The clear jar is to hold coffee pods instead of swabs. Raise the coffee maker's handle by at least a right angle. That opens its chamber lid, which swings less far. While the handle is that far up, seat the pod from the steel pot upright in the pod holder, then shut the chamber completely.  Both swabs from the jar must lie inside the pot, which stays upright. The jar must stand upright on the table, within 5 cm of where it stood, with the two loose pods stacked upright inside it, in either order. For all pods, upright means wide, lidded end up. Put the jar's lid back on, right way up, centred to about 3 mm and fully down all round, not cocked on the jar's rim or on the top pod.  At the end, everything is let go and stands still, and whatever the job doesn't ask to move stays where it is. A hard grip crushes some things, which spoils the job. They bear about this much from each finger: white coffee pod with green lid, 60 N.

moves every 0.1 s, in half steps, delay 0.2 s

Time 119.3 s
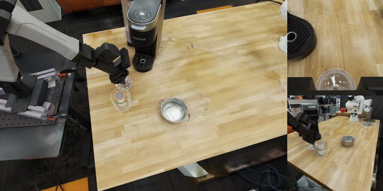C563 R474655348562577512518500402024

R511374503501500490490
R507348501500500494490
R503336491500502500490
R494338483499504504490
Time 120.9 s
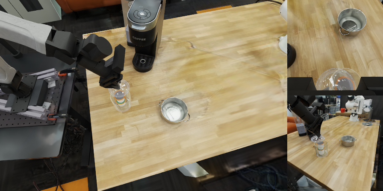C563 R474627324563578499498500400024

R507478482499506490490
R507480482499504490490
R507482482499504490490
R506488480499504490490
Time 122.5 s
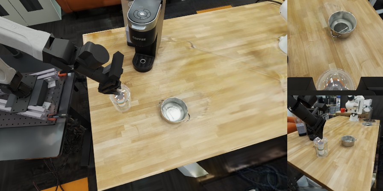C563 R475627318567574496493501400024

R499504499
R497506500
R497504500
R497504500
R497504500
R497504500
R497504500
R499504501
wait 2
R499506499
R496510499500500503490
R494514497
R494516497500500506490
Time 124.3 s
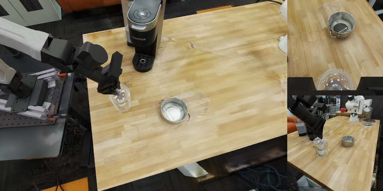C563 R474628317567574495493501400024

R497534500501500510490
R497536500501500510490
R497532500500500508490
R497524500501500507490
R497522500500500506490
R497522500500500506490
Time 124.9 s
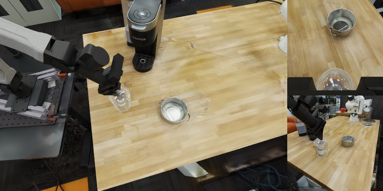C563 R474630317565576495492500400024

R497520500500500506490
R497518500
R500514500
R500506500
hold
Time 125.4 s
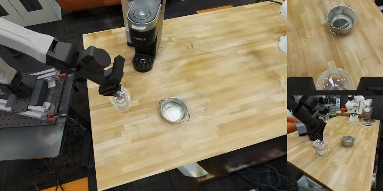C563 R473632317564577496492500400024

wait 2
R503488500500500497490
R503478500500500494490
R503466500500500492490
R506454500500500489490
R506456500499500490490
R506456500499500490490
R503460500499500490490
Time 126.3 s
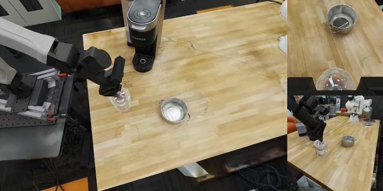C563 R473632317564577496492500400024

R503462500500500492490
R503464500500500492490
R503470500499500493490
R503482500
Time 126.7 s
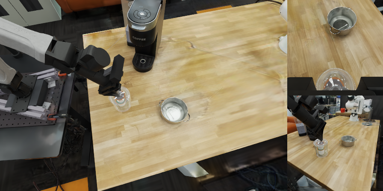C563 R474630317565576495492500400024

R501494501
hold
hold
hold
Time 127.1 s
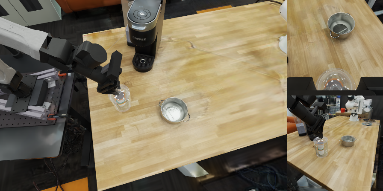C563 R474627317567574495492500400024

hold
hold
hold
hold
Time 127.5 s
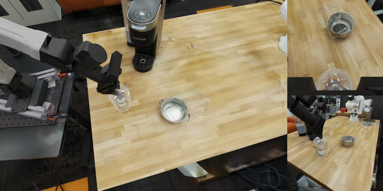C563 R474627317567574495492500400024

hold
R500504500
hold
R500508503
R500514508501498504490
R500520508
R499526507501498507490
R499530507501498507490
R499534507501498507490
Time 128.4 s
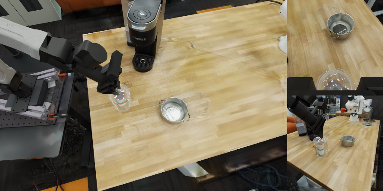C563 R474626317567574495492500400024

R497534509501498507490
R497534509500498508490
R499530507501498507490
R499524507501498507490
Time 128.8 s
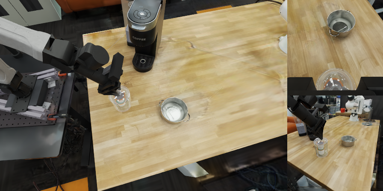C563 R474629317565575495492500400024

R500518506
R500514506
R500514506
R497516506
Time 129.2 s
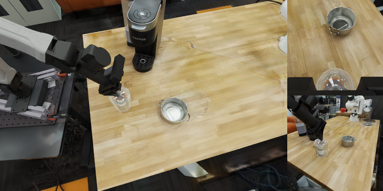C563 R474630317564576495492500400024

R497514506
R497510506
R499504504
hold
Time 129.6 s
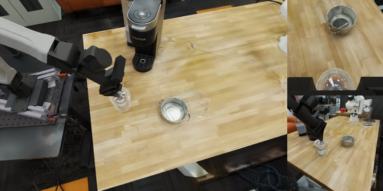C563 R474632317563577495492500400024

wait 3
R499492499500500497490
R501480499500500494490
R501470499500500492490
R501458499500500489490
R503458500500500489490
R503460500500500489490
R501466499499500490490
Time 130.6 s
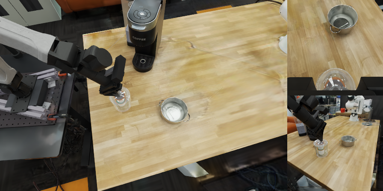C563 R474631318563577495493500400024

R501470499500500492490
R501472499500500492490
R501472499500500492490
R501476499499500493490
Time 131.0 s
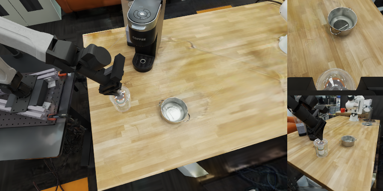C563 R474630318564576495493500400024

R500486500
hold
R499506499
R499508499
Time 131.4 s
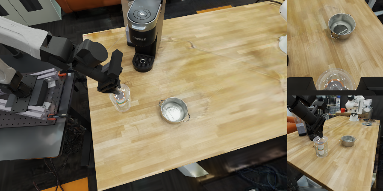C563 R474626318567574495493500400024

R499506499
R500506500
R500504500
hold
hold
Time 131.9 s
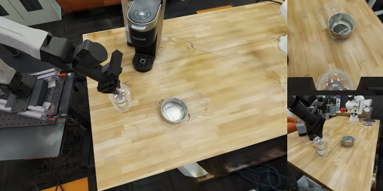C563 R474626318567574495493500400024

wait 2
R500506497
R497512492501502501490
R497518492501502504490
R496522493501502507490
R497522494501502507490
R497528494500502508490
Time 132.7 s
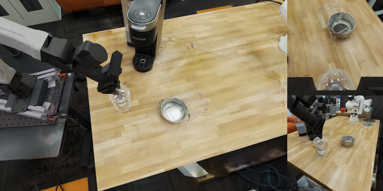C563 R474627318567574495493500400024

R497532494500502508490
R497534494501502510490
R497528494500502508490
R497522494500502506490
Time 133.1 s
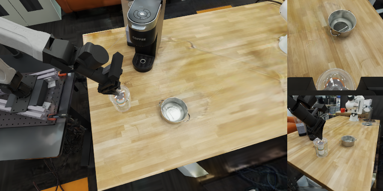C563 R474629318566575495493500400024

R499514496
R499514496
R499514496
R499514496
R499512496
R499510496
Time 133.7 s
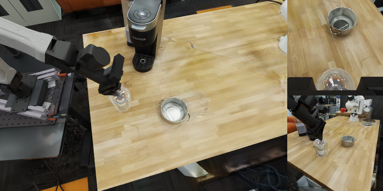C563 R474631318565576495493500400024

R499504496
hold
hold
hold
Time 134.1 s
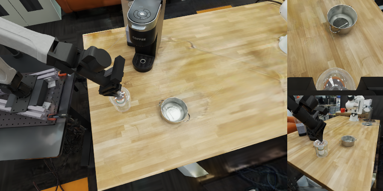C563 R473632318564577495492500400024

hold
R503498503
R506498503
R506498503
R506496503
R506494503
R506494503
R504494504
R503494503
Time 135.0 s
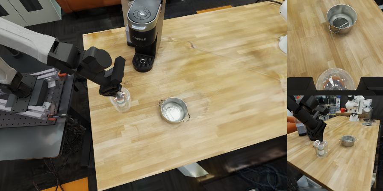C563 R474632317564577495492500400024

R500496500
hold
hold
hold
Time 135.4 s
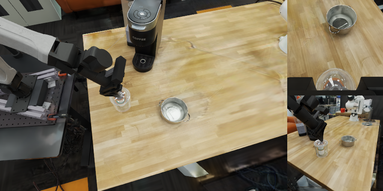C563 R474632317563577495492500400024

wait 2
R501496501500498500527
R501498501500498500527
R501498501500498500521
hold
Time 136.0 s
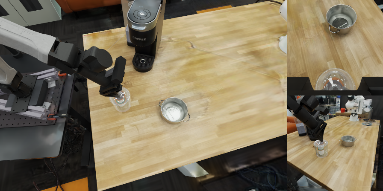C563 R474632317563577495492500400040

R497504500
R497504500
R497488500
R497474500
R489450500
R483430500500500497500
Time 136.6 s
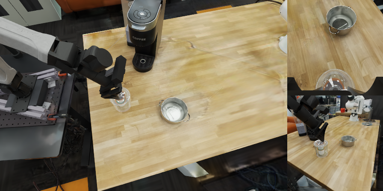C563 R474631317563577495492500400051

R462418502499500493500
R449408503498498487500
R439406505500498486500
R429422503499498490500
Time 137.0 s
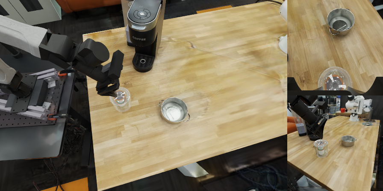C563 R472623317564577495492500400051

R431448505499498496500
R434464505500498500500
R451486505
R466500503
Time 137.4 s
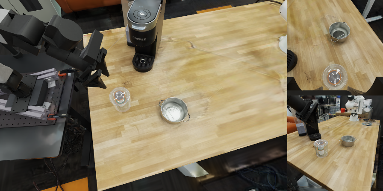C563 R465607318571570494492500400051

R479512502
R482514502
R484514502
R487508502
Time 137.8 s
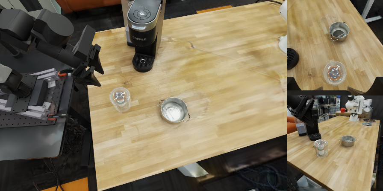C563 R461605318571570494492500400051

R493500501
R499494501
R501494501
hold
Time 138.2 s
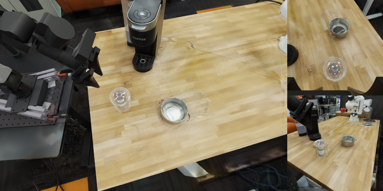C563 R459607318569572494492500400051

hold
hold
hold
hold
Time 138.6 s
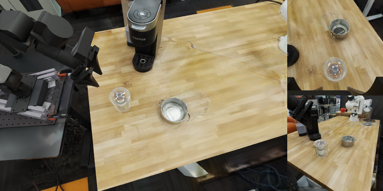C563 R459607319570572495493500400051

hold
hold
hold
hold
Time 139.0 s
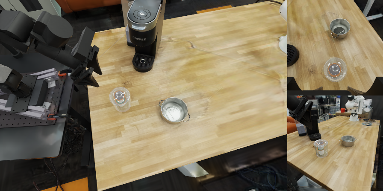C563 R459607319570572495493500400051

hold
hold
hold
hold
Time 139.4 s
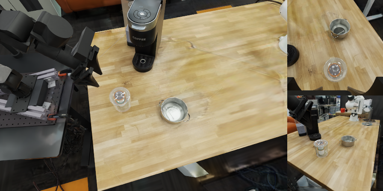C563 R459607319570572495493500400051

done
